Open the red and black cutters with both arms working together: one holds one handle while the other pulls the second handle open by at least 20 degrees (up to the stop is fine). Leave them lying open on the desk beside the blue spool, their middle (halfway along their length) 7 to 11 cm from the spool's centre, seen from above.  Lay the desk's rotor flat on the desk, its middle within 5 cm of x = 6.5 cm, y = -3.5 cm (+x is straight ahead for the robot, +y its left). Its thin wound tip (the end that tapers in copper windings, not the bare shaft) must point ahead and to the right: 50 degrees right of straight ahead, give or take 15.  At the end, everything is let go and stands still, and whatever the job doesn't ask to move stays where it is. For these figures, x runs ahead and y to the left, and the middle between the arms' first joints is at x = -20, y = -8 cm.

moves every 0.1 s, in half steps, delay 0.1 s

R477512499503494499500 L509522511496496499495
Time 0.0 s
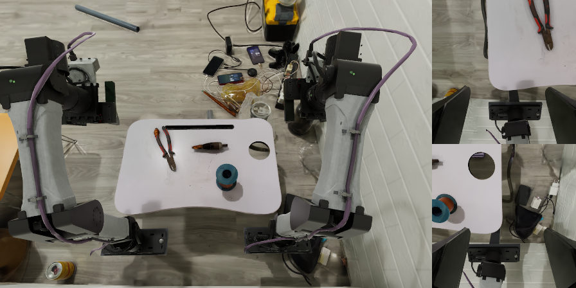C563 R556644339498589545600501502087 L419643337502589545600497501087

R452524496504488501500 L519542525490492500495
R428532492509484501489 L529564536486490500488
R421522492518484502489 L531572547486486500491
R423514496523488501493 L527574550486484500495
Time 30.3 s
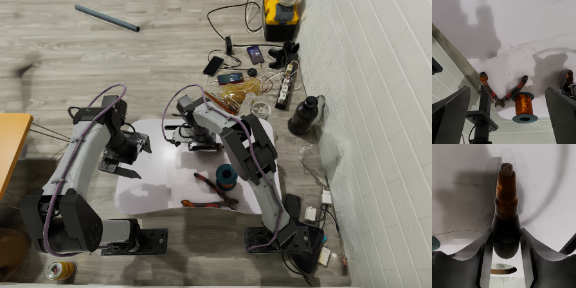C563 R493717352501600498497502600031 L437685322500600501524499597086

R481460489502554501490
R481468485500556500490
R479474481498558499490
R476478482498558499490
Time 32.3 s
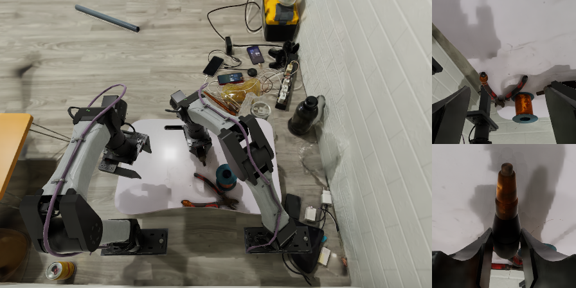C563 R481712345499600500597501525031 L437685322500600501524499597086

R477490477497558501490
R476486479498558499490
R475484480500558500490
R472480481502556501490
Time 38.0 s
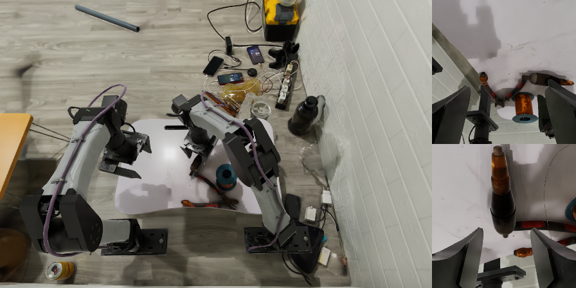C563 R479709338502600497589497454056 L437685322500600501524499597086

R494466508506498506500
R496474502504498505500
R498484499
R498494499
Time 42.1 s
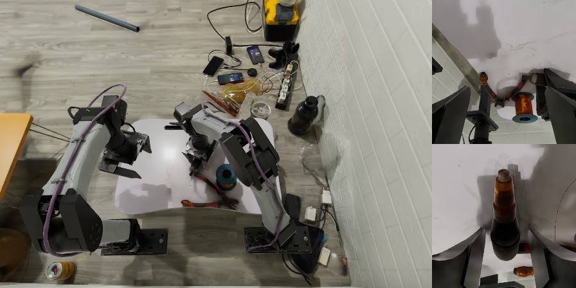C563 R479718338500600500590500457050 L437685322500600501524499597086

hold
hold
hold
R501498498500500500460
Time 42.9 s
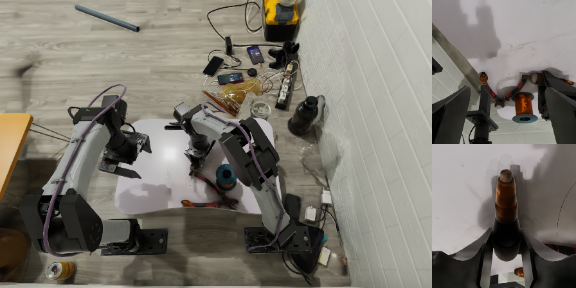C563 R478718338499600500590501457030 L437685322500600501524499597086

R501498498500500500470
R501490498
R501482498
R495476497500510500490
R489470495500520500490
R483470493500532500490
R477468492500542500490
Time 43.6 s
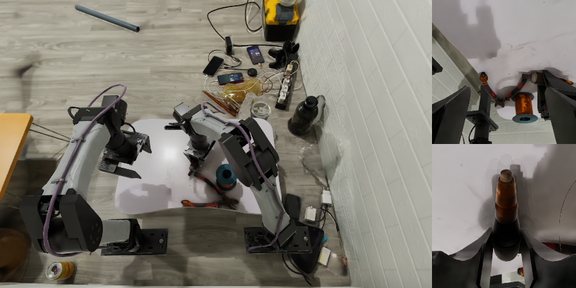C563 R477718337499600500588501453030 L437685322500600501524499597086

R474470492500548500490
R474470492500552500490
R477476494502548501490
R483480496502542501490
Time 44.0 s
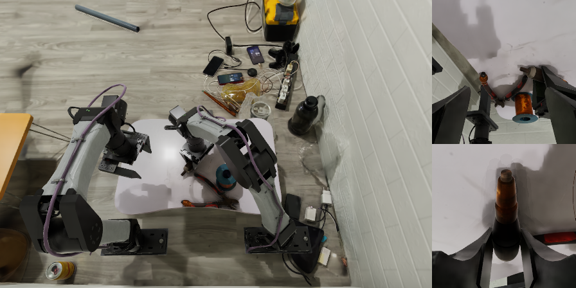C563 R473718336500600500577500436030 L437685322500600501524499597086

R488484499502532501490
R494490501502522501490
R497494501502514501490
R497496501502508501490
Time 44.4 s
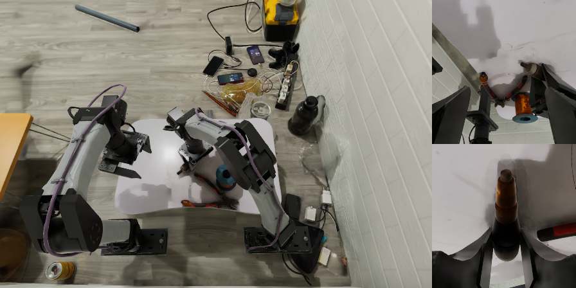C563 R471718336500600500567500426030 L437685322500600501524499597086

R499500502
R499504502
R499504502
R499504502
R499504502
R499504502
R499504502
R499504502
R499504502
R500504500
R499498502502502501516
R499490502502502501516
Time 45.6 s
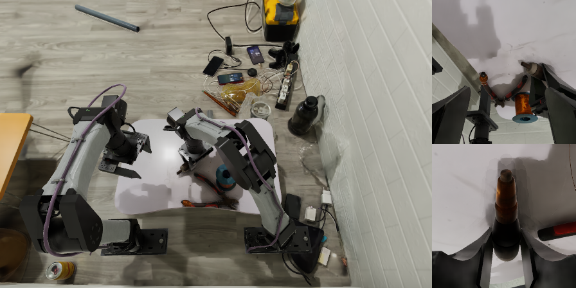C563 R471718336500600500566500425030 L437685322500600501524499597086

R499470502502502501515
R498448503
R499414504503502499505
R498380506506502499500
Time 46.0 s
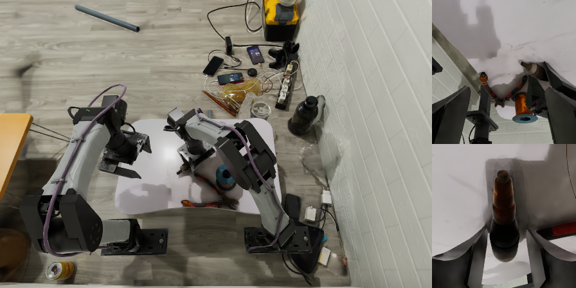C563 R472718335501600499566499425047 L437685322500600501524499597086

R505360513516502491525
R518352512521502483523
R532370510521502476528
R541390511521504473515
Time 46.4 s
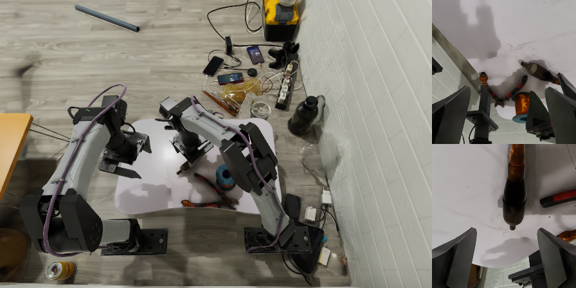C563 R469705337501600502566501425072 L437685322500600501524499597086

R544422506515504478509
R539444502511504483500
R533458501508504488500
R524458504510502492500
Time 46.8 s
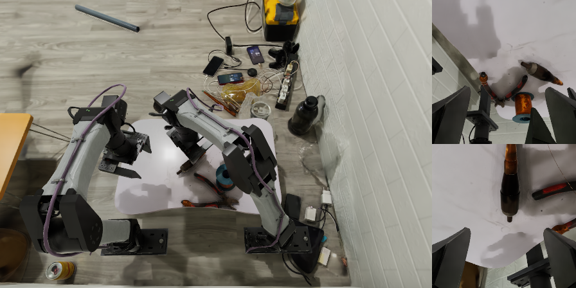C563 R471697338510599507566499425086 L437685322500600501524499597086

R520458506511502495500
R517458507509502497500
R512458508508502498500
R507468507507502500500
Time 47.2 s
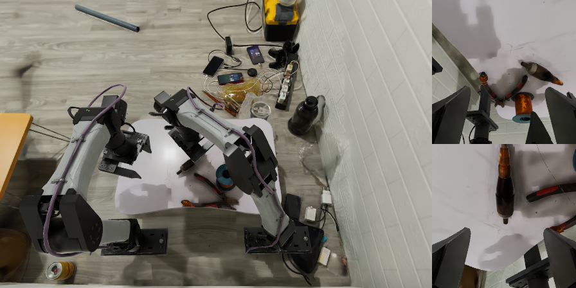C563 R473695338512599509565499424086 L437685322500600501524499597086

R505484503
R506500499
R503506499
R500506500
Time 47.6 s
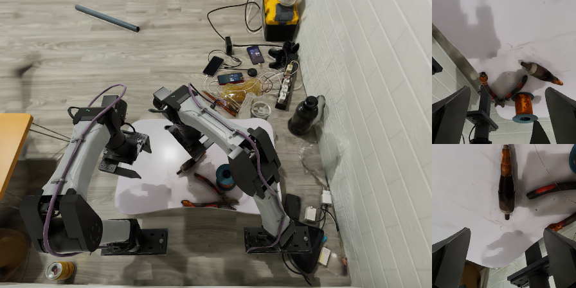C563 R474691338512599512565501424086 L437685322500600501524499597086

R500506500
R500508500
R500506500
R500506500
R500506500
R500506500
R500506500
R498506499
R498506499
R498506499
R500506500
R498506499
R498506499
R498506499
R500506500
R499504502
R497504501
R497502501
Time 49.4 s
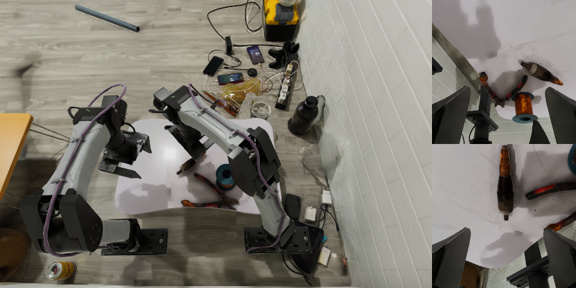C563 R474691338513599512565501424086 L437685322500600501524499597086

R496502502
R498502503
R497502501
R497502501
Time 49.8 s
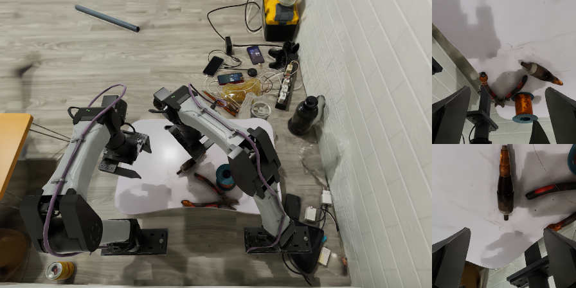C563 R474691338513599512565501424086 L437685322500600501524499597086

R497502501
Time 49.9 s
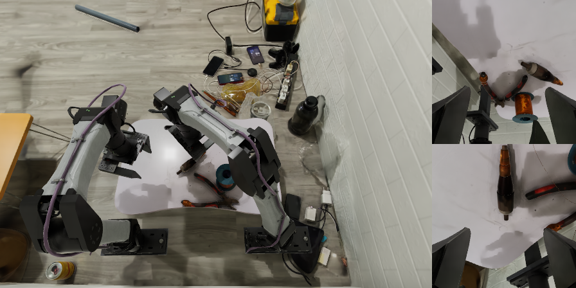C563 R474691338513599512565501424086 L437685322500600501524499597086

done
